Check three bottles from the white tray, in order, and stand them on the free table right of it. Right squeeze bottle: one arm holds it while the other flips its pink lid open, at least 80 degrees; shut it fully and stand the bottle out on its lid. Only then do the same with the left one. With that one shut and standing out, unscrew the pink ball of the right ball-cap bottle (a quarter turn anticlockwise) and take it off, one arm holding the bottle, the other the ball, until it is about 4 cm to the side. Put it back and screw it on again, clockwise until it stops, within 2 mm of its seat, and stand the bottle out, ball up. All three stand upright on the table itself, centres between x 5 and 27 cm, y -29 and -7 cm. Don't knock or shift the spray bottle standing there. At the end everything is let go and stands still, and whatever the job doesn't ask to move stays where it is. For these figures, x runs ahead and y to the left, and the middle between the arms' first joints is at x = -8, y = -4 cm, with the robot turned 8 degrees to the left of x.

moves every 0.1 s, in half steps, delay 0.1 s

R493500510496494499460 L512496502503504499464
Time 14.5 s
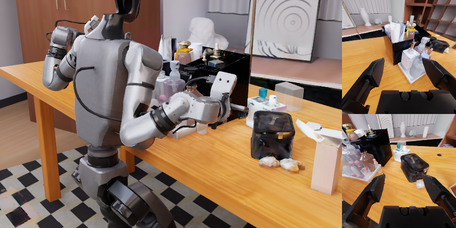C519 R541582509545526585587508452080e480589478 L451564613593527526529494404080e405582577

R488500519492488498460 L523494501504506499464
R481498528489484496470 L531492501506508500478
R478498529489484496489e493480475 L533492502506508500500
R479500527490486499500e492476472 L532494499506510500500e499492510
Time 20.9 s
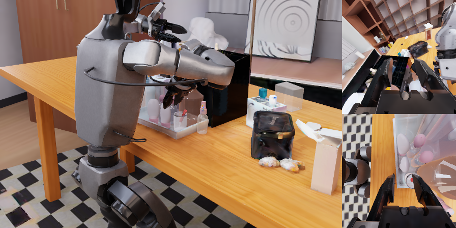C519 R498602565464586536574503567037e532558512 L510550590592520467462542418045e433567606

R504494520 L505484497504500495500
R502494520505498497500 L505484497504500495500
R502494520506496495500 L505484497504500495500
R502494520504496495500 L503486497504502495500
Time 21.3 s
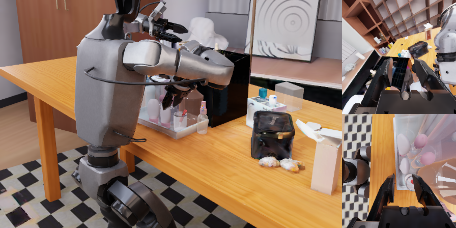C519 R498603566464587534573504568037e532558513 L511549589592520466461543418045e434567606

R502494520504496495500 L503484499504502495500
R505492518 L503484499504500495500
R507490517505500497500 L503482499504500493500
R505488516507500498500 L502484501502500494500
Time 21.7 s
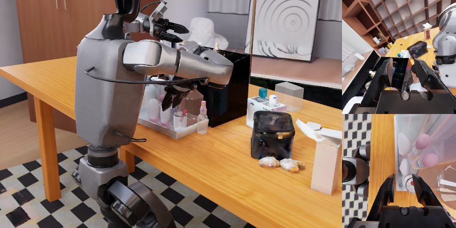C519 R497605567464587532572504569037e532558515 L511549588592520466460543419045e434567607

R505486516507500498500 L501484503502500494500
R504486514508500496500 L499484502502500494500
R506488514506500495500 L499484502504500495500
R504486514505500497500 L500484500504500493500
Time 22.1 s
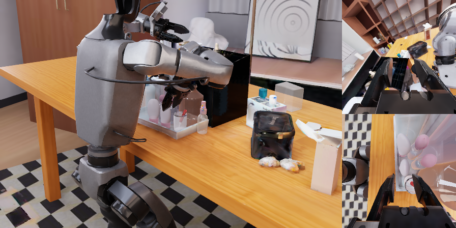C519 R497605567464587533572504569037e532558515 L511549588592520465460543419045e435567607

R504486514 L499484502504500493500
R506486514505500497500 L499484502502500492500
R506486514507500498500 L500484500502500494500
R504486514508498496500 L499484502502498494500
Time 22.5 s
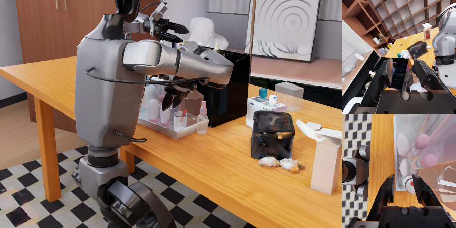C519 R497605567464587532572504569037e532558515 L511549588592520465460543419045e434567607

R504486514508498496500 L499484502502498494500
R505488512506500495500 L499484502
R505486512505500497500 L500484500
R505486512505500497500 L500484500
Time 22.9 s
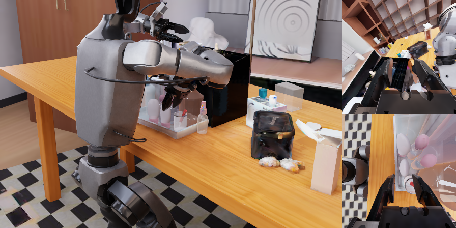C519 R497605567464587532572504569037e532558515 L511549589592520466460543419045e435567607

R504486514507498498500 L500484500
R504486514507500498500 L498484499504500495500
R504486514508500496500 L498484499504500495500
R506486514508500496500 L498484499504500495500
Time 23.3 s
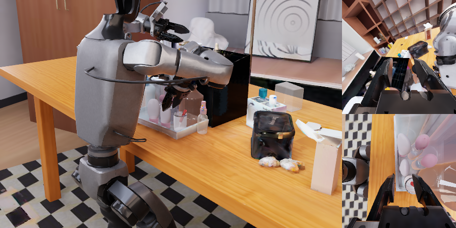C519 R497605567463587532572504570037e532558515 L511549589592520466461543419045e435567607

R504486514505500497500 L498484499502500494500
R504486514505500497500 L498484499502500494500
R504486514507500498500 L498486499
R506486514507500498500 L500488500
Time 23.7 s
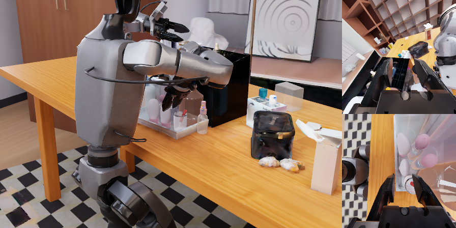C519 R497605567464587532572504570037e532558515 L511549589592519466461544419045e435567607

R504484514507500498500 L500488500
R504486514507500498500 L500490500
R506486514505500497500 L500490500
R506486514505500497500 L498490499
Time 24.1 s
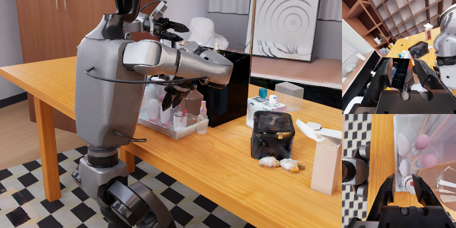C519 R497605567464587532572504570037e532558515 L511548589592519466461544419045e435567607

R499498523505498497500 L498492499
R493506529508498496500 L500492500
R495504530508498496500 L500492500
R500506525508500496500 L500490500
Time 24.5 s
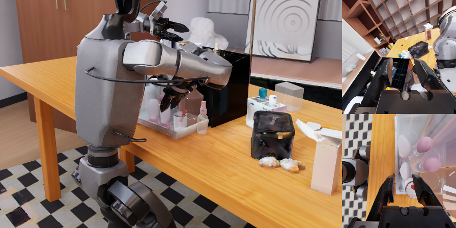C519 R496606569463587532570505571037e531560517 L511548589592519466461544419045e435567607

R501508523505500497500 L499492497
R497506524505500497500 L499492497
R499504523505500497500 L500492500
R500502519507500498500 L500490500
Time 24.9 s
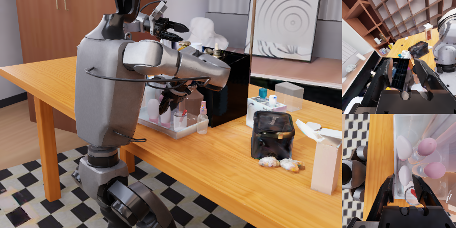C519 R494609570463587531570504571037e530561519 L511548589592519466461544419045e435567607

R503502518507500498500 L500490500
R500498519507500498500 L500492500
R500498519505500497500 L500492500
R500498519505502497500 L500490500
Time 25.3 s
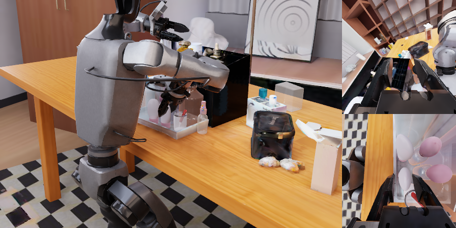C519 R494611571463587532570504571037e530563520 L511548589592519466461544419045e435567607

R503496518505502497500 L500490500
R503494516505500497500 L500492500
R504494514505500497500 L500492500
R504492514507500498500 L500490500
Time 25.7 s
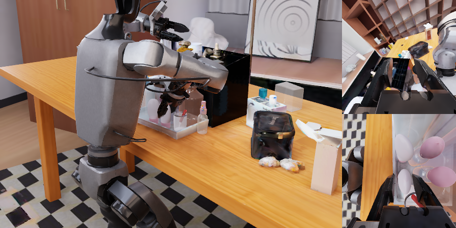C519 R494612572463587532570504571037e529563520 L511548589592519466461544419045e435567607

R503488516507500498500 L500492500
R504488514507500498475 L500492500
R504488514505500497475 L500492500
R504488514505500497486 L500492500
